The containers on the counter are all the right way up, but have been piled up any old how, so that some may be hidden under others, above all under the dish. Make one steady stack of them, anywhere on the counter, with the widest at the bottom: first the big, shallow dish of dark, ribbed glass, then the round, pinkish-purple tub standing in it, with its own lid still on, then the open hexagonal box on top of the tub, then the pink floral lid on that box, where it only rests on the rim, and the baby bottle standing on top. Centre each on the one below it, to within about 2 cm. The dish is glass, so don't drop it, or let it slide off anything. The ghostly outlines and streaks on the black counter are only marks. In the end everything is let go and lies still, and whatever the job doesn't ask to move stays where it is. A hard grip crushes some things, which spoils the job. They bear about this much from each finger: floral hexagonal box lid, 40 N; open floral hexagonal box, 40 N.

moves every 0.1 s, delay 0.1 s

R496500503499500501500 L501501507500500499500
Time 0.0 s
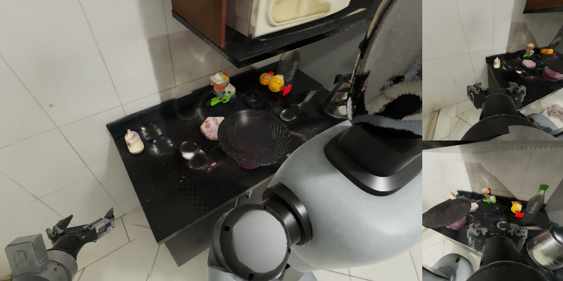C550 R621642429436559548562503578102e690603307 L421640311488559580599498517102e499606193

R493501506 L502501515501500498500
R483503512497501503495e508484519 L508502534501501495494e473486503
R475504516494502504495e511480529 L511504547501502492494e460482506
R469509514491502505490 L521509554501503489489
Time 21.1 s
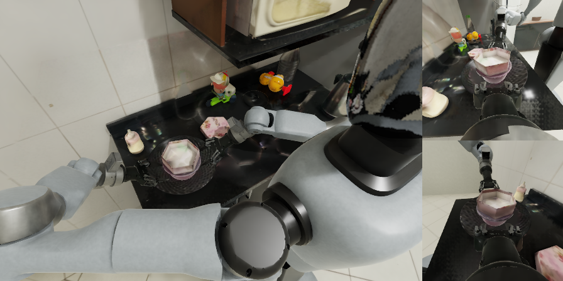C550 R486689383422559480471494596070e634651388 L453687369568561541547506412070e427581275

R526478515500502500500 L469448502498502502500e502491486
R526479524500503501500 L478448521499503503500e501490503
R527482530500504501500 L487454533499503504500
R529490535499506501500 L504468546498504504495
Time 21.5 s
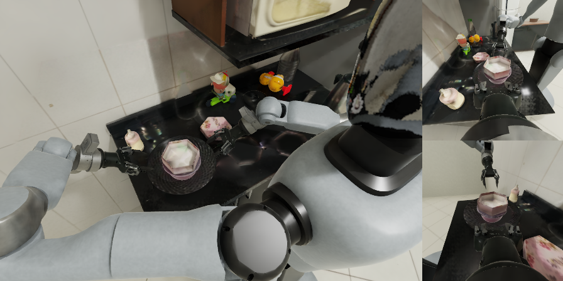C550 R497681390421559482474495596070e644644390 L444668372568564536544504410070e428577274

R529494537499506502500 L514481554497504504495
R530501538498506501500e527480497 L526496556496505504495
R531504540498507500500e525481497 L529504557497504504500
R531507541499507500494 L532515554497503503500
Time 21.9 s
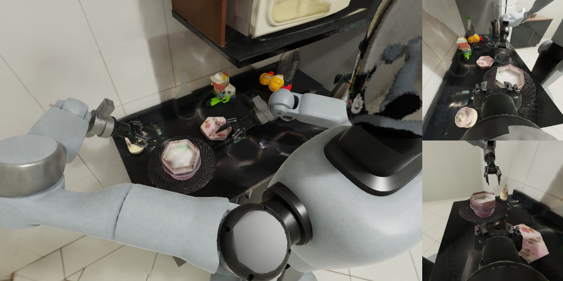C550 R508679405418556487482497598070e655638389 L452662393567569529538502407065e430572294

R530507539499507501494 L533520551498503503500
R531511539498507501495 L534526546498502503500
R531512539498506501500 L534527545499502503500
R530516538499506500500 L533529539
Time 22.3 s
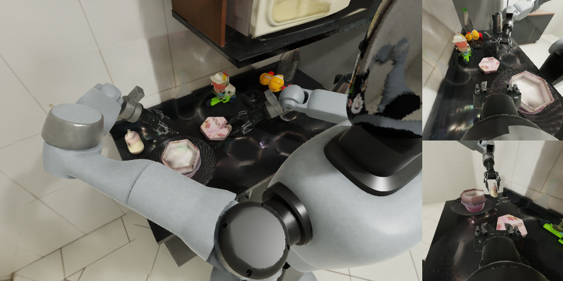C550 R518680418416554492489498599064e662633387 L464669412565572524534500406064e436575314

R529518537499507500500 L532530536499501501500
R525520531498506500500 L527529529
R522520526498504500500e501506493 L525526527499500501500
R514515517499503500500e500507494 L514517519
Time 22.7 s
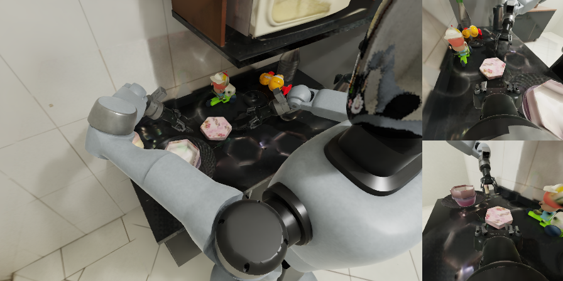C550 R530687433415553498498500600064e665631385 L480683427565573521531499405064e446585331

R508510511 L510510514
R503505504 L502503507
R501503502 L501501503
L500499502
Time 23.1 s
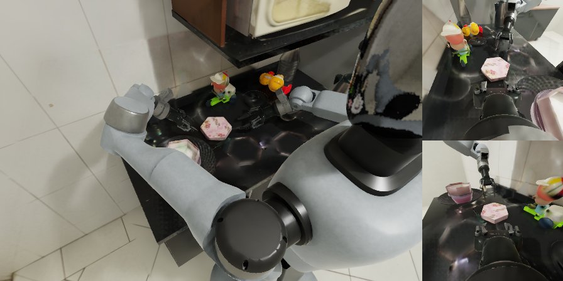C550 R533690437415553500500500600064e665632384 L483687431564574521532499405064e450589336

hold
hold
L502499501
hold
